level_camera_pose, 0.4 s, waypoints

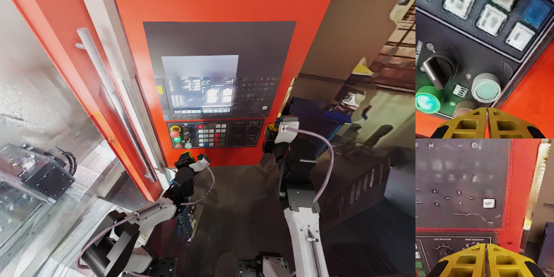R 214 432 427, -5 1 100, 100 0 5, 0. L -96 637 472, -4 3 100, 47 88 -1, 0. Camera 1936, -1 75 66, 100 1 0
R554608357495501600600500505000 L476659368496503600547588499000

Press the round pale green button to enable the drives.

R554608356496502600600499504000 L476659368497502600547588500000
